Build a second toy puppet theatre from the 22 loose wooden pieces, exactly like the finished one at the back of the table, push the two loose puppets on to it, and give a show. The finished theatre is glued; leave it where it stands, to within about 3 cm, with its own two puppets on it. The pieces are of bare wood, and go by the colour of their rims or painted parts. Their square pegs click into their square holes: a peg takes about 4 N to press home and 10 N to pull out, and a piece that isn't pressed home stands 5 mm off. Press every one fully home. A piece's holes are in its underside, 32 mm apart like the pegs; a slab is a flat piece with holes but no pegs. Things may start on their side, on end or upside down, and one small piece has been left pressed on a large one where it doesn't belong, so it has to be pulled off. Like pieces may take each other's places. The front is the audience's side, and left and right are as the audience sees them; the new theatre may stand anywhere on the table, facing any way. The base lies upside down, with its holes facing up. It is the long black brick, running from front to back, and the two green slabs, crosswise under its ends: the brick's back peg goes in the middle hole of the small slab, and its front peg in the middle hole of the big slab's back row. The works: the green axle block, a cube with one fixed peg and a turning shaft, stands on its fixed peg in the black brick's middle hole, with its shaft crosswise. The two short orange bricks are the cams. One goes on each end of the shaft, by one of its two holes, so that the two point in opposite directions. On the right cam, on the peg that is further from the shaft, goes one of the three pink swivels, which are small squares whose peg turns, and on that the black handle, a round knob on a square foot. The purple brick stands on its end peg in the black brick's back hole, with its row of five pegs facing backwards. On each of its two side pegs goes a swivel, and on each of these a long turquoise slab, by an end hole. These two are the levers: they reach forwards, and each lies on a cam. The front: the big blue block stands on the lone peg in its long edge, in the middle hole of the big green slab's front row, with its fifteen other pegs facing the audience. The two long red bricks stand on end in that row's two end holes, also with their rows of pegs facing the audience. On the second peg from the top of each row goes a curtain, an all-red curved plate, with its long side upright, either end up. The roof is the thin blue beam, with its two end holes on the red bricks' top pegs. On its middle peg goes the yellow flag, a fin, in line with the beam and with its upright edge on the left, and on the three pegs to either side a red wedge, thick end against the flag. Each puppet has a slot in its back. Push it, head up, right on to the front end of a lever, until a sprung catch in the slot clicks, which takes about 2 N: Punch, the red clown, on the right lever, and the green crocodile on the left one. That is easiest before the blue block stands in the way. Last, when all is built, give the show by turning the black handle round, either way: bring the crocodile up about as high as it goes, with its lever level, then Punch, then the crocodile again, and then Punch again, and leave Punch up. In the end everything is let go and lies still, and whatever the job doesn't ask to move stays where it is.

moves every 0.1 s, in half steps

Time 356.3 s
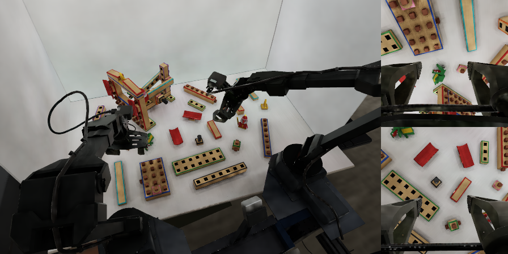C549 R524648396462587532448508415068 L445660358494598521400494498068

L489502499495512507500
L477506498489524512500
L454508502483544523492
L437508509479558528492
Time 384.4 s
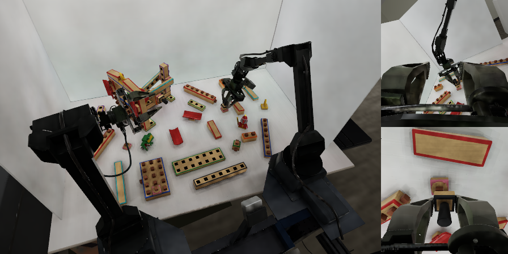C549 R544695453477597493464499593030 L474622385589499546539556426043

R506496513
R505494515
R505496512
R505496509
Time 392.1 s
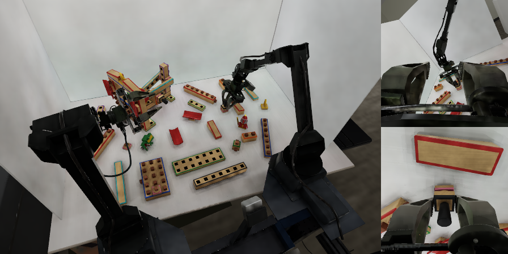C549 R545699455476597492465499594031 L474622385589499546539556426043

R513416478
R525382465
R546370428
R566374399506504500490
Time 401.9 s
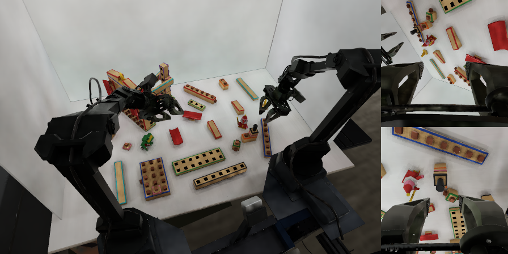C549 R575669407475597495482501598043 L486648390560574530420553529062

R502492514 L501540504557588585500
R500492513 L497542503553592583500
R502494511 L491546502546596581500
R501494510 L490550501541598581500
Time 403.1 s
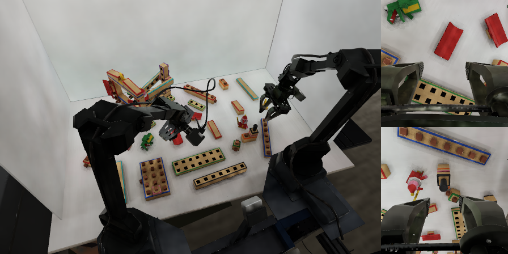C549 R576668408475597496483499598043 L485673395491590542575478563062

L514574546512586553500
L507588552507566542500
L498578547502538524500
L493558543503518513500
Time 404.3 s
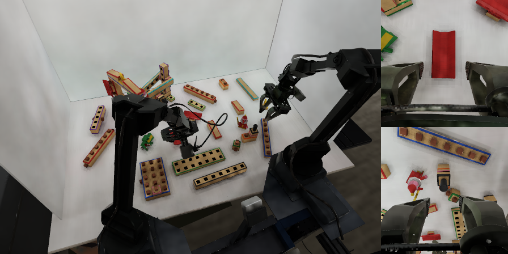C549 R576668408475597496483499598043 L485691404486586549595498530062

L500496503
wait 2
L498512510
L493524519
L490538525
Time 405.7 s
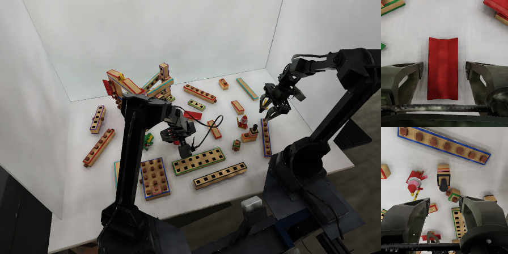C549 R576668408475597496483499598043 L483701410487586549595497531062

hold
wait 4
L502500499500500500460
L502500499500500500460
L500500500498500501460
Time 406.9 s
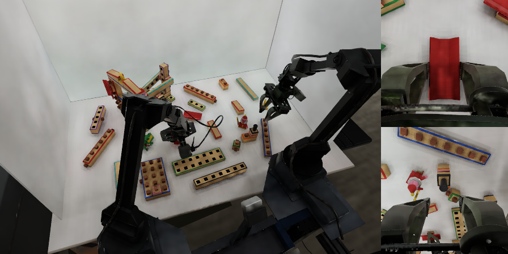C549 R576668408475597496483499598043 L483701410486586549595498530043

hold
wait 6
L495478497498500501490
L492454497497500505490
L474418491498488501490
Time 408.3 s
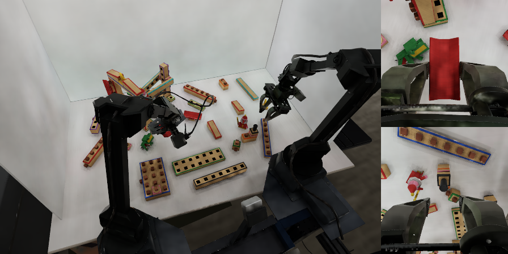C549 R576668408475597496483499598043 L470682406477587543586497552043

L378424431505420490490
L384436426506420492490
L388446425508420493490
L391450422507416496490
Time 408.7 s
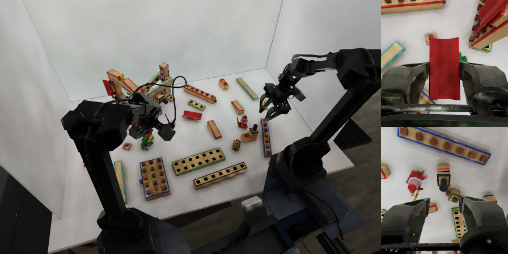C549 R576668408475597496483499598043 L446669392461587530544489589043

L390452421507412499490
L391452425508408501490
L393452428507404502490
L398452446505398503490
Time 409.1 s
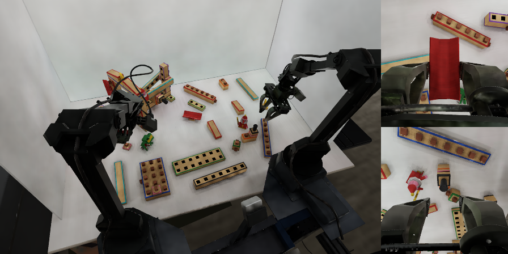C549 R576668408475597496483499598043 L426661378450586506486486598043

L402446469504396505490
L405458494497398503490
L410472512493398498490
L417500529491408492490
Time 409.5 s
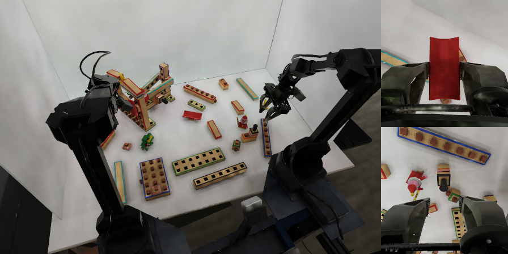C549 R576668408475597496483499598043 L409656376456586472431488571043

L422518541491418489490
L425568548495436488490
L425610548498448489490
L443630535501470492490
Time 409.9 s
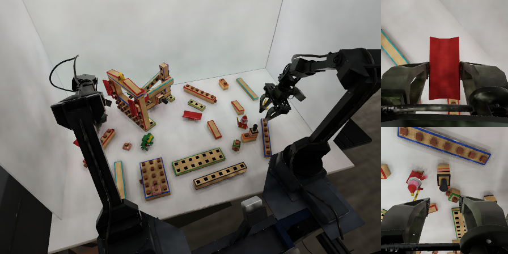C549 R576668408475597496483499598043 L396670381477586455408497540043

L459632522502486496490
L476598512
L491568505500500500490
L495528507
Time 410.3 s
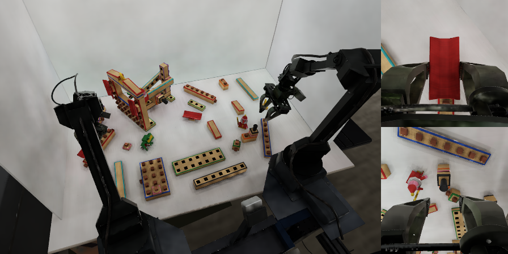C549 R576668408475597496483499598043 L392688382481586453407499536043

L497508505
L497496508
L495492510
L495492510
L495490510
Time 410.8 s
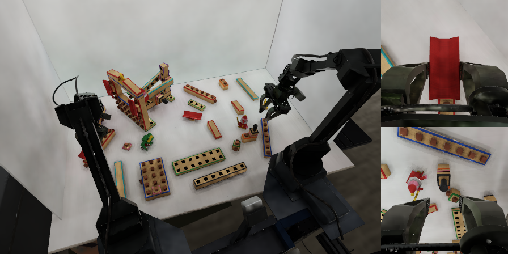C549 R576668408475597496483499598043 L392689382481586453407499536043

L495494507
L500494506
L498496504
L500496503
L500496503
L500496503
hold
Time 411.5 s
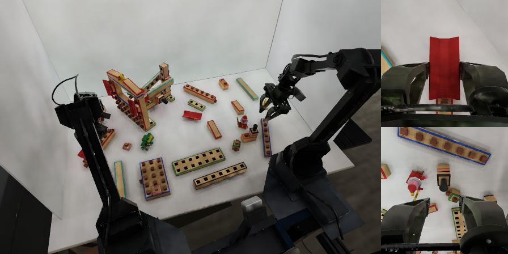C549 R576668408475597496483499598043 L392689382480586453407498536043

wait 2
L501500502503502500490
L500504503504506502490
L500504500
L503504495
L503502495
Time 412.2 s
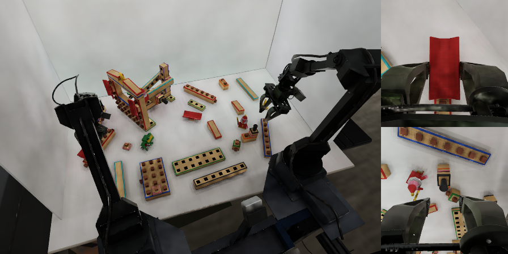C549 R576668408475597496483499598043 L391690383479587455407497537043

L505502493
L505502493
L505500496
L503498495
L505498496
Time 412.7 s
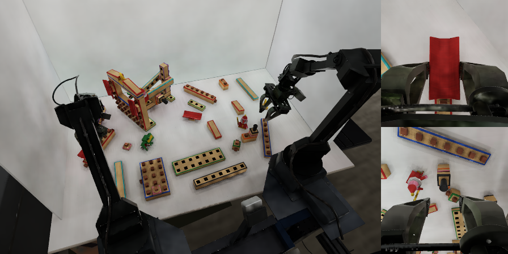C549 R576668408475597496483499598043 L391690383479587455407497538043

L505500496
hold
hold
hold
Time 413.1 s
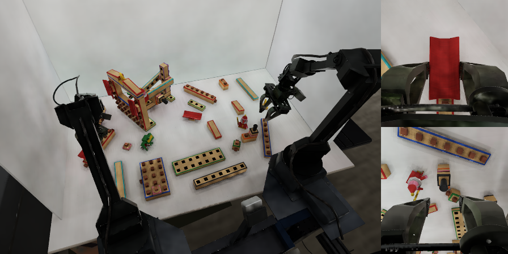C549 R576668408475597496483499598043 L392690382479587455408497538043

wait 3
L500502500
L500504500
L500504500
L498504501
L500504500
L500506500
L499506498
L500508500
L499508498
L500510497
L500510497
L500512497
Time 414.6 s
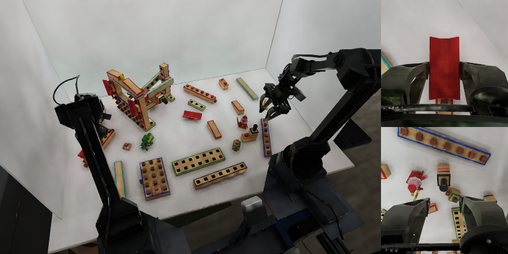C549 R576668408475597496483499598043 L391690383478587456408496538043

L500514497
L502512496
L502512496
L500512494
L500512494
L500512494
L502510496
L502510496
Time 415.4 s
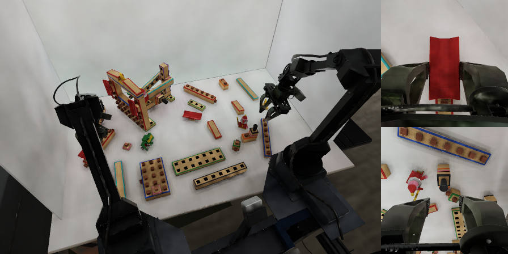C549 R576668408475597496483499598043 L391690383478587456408496539043

L500500500500500500490
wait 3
L496502493499498498490
L493502482496496495490
L494502490496498495490
L489502496
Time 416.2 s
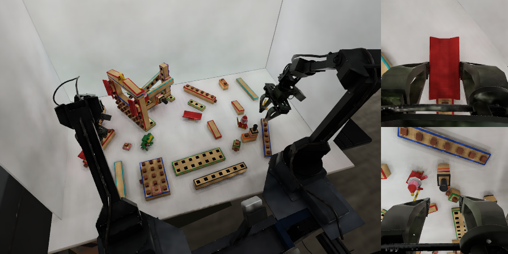C549 R576668408475597496483499598043 L392690382479587454407498538043

L492502507
L496502514
L502502514
L505502512503500500490
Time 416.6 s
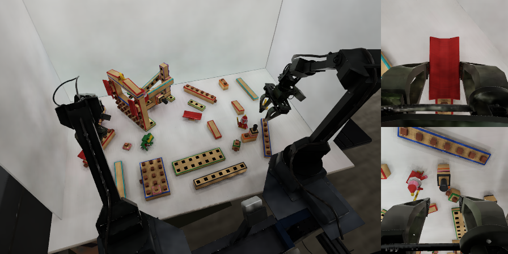C549 R576668408475597496483499598043 L391690382480586453407499537043

L507504508
L507502502
L505504496
L502504493
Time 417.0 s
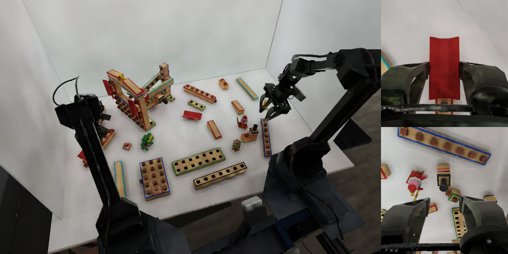C549 R576668408475597496483499598043 L391690382479586454407498537043

L498502494
L495502494
L496502498
L494502500
L497502503
L499502508
L502502509
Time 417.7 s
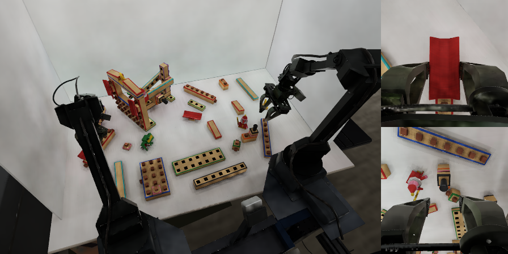C549 R576668408475597496483499598043 L391690382480586454407498537043

L504504507
L504502505
L504504502
L502502499
L499504496
L497502497
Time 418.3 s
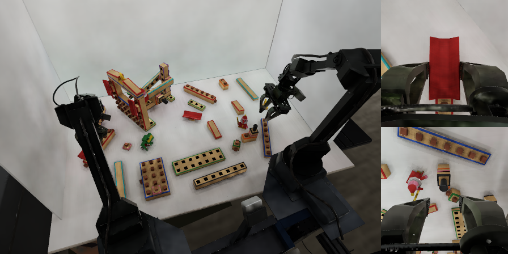C549 R576668408475597496483499598043 L391690382479586454407498537043

L497502497
L500504500
L503506503
L501506504
L501506504
L500506503
L500506503
L500506503
L500506503
L500506503
L500506503
L500506503
L500506503
L500496500
L497486497503502500490
L501480502
L505474506
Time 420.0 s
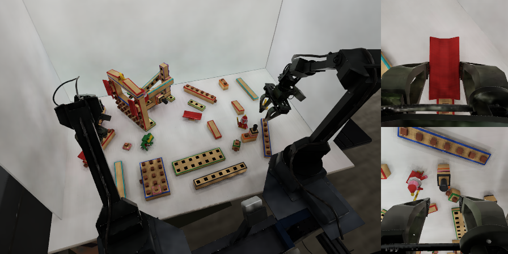C549 R576668408475597496483499598043 L392690381480586454407498537043

L502476509
L495482507
L494488508
L492492507
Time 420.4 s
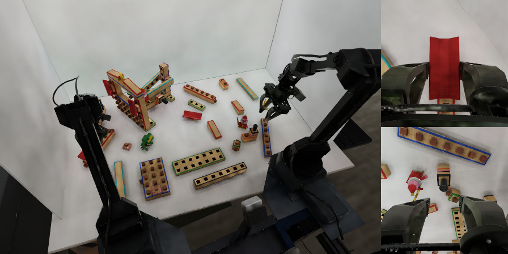C549 R576668408475597496483499598043 L392690381480586454407498537043

L492494507
L497498505
L495498504
L497498503
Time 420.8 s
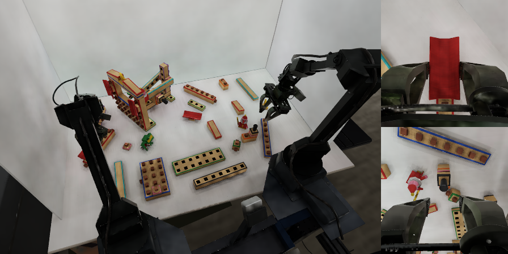C549 R576668408475597496483499598043 L392690382479587455407498537043

hold
L497496503
L497496500
L497496500
L497496500
hold
L498496501
L498496501
hold
L498496501
L498496501
L498496501
L498496501
L498496501
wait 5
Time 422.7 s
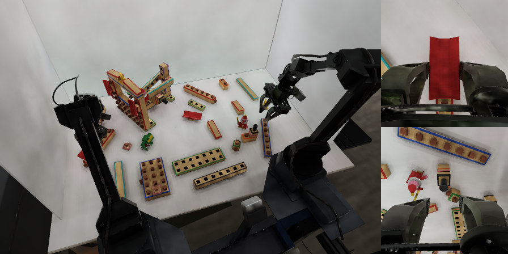C549 R576668408475597496483499598043 L391690382479587455408497538043

hold
L500502500
L500504500
L500504500
L500506500
L500508500
L500508500
L500510500
L499510498
L500510500
L502512499
L502512499
L500514497
L500512497
L502512496
L502512496
L502512496
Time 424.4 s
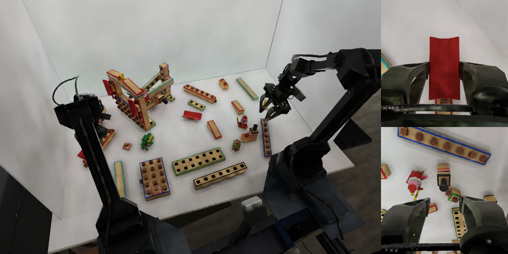C549 R576668408475597496483499598043 L391690383479587456408497538043

L500510497
L502510496
L500500500500500500490
L500500500
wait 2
L508502501
L518504503499498498490
L514504498
L506504489
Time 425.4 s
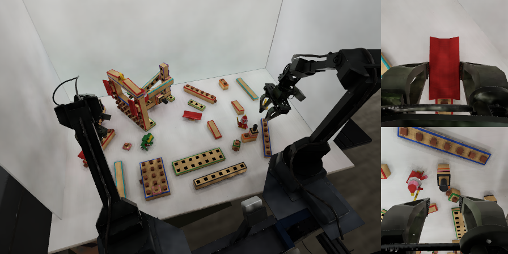C549 R576668408475597496483499598043 L391690382479587456407497538043

L499502490
L498502491
L496502495
L494502500
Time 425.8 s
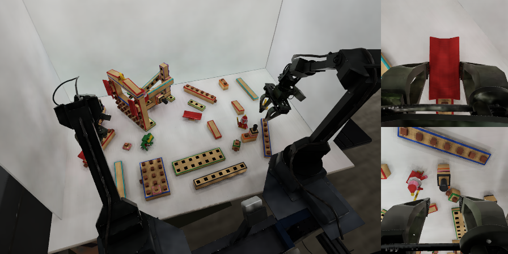C549 R576668408475597496483499598043 L391690382479587456407497538043

L497502505
L502502511
L506502513
L509502513
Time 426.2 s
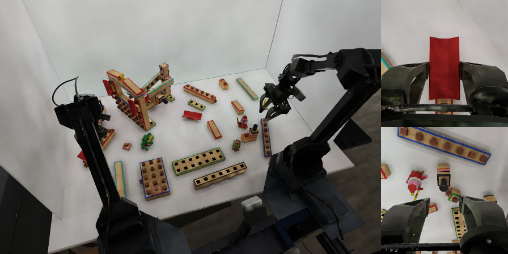C549 R576668408475597496483499598043 L391690382480587454407498537043

L509504508
L510504505
L507502502
L505502496
L502502496
L500502497
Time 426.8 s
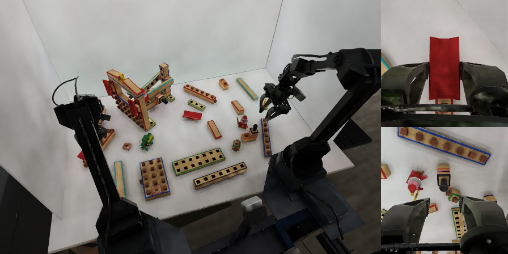C549 R576668408475597496483499598043 L391690382479587455407497537043

L500502500
L500502503
L502502506
L505502509
L506504510
L506502510
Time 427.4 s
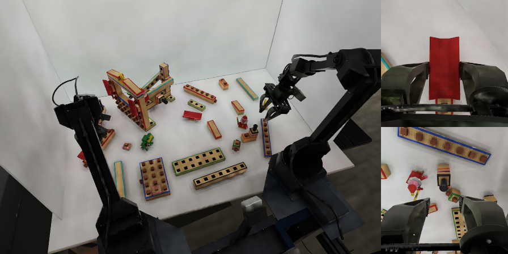C549 R576668408475597496483499598043 L391690382480587455407498537043

L507502508
L507504505
L503504503
L501506502
L501506502
L503506503
L503506503
L501506504
L504506505
L503506503
L504506505
L502506506
L504506505
L504506505
L503506503
L503506503
L501500502
L500494500500500500490
L502492499
L500488500
L501486502
L500486503
L500486503
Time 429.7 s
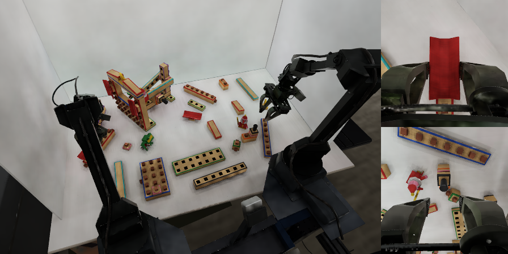C549 R576668408475597496483499598043 L391690381480586454407498537043

L500486503
L498488504
L500488503
L500488503
L498488504
L500492503
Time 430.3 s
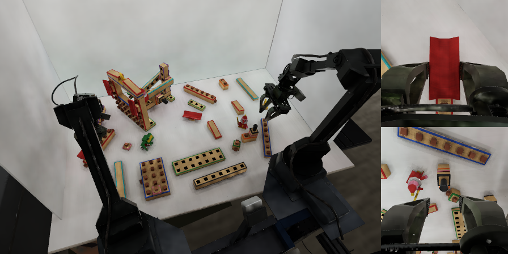C549 R576668408475597496483499598043 L391689382480587454407498537043

L500494503
hold
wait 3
L501504504503502500490
L505506509506504498490
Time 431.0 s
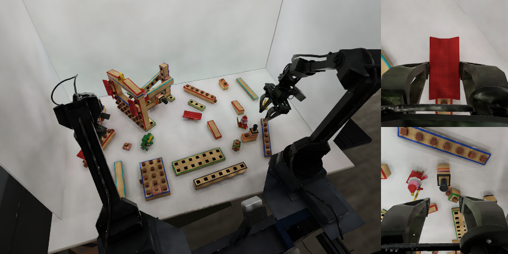C549 R576668408475597496483499598043 L391689382480587455407497537043

L507506508504504499490
L504506502
L504506499
L504506499
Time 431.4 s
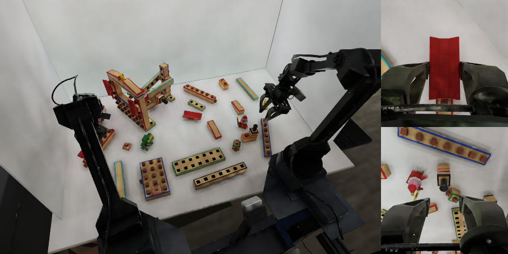C549 R576668408475597496483499598043 L391689382480588457408497538043

L503504500
L503504500
L503504500
L504502502
hold
L503502500
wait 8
L499502498
hold
L499504498
L500504500
L500504500
L500506497
L500508497
L502508499
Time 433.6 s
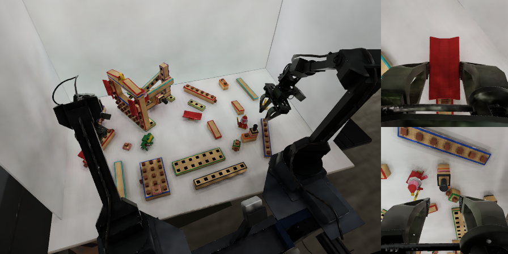C549 R576668408475597496483499598043 L391690383479588457408497539043

L502508499
L502510499
L502510499
L500512497
L500512497
L500512497
L503512497
L502514496
L502512496
L500512494
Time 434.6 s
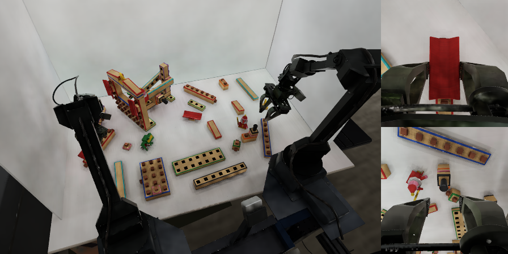C549 R576668408475597496483499598043 L391690383479588458408497539043

L502510496
L502510496
L502510496
L500510497
L500508497
L502506490
L505502485497498497490
L500502487
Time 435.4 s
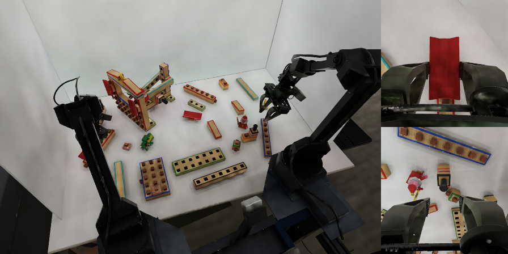C549 R576668408475597496483499598043 L392691382479588457408497539043

L493500492
L490498501
L491498505
L495498512
